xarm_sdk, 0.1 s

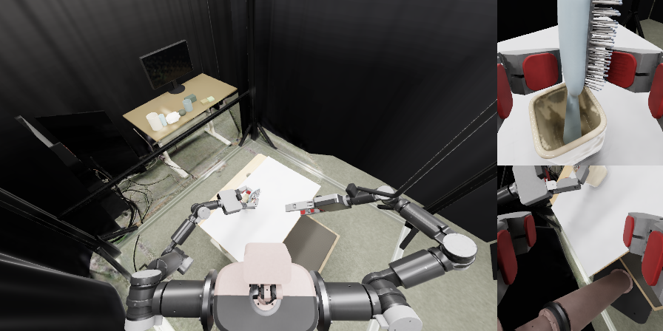R 401 -182 336, 16 69 -70, 13 -72 -68, 106. L 601 21 140, 45 -78 -44, -89 -44 -13, 14. Camera -56 29 1293, 62 3 -78, 2 -100 -3
right.set_servo_cartesian([401.3, -181.7, 336.0, -135.8, -11.9, -1.0])
right.set_gripper_position(850)
left.set_servo_cartesian([600.9, 20.6, 140.1, -163.9, -62.6, -77.9])
left.set_gripper_position(116)

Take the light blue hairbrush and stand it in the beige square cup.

right.set_servo_cartesian([401.4, -181.7, 336.2, -135.8, -11.9, -0.9])
left.set_servo_cartesian([600.9, 20.5, 137.4, -163.9, -62.9, -77.7])
left.set_gripper_position(17)
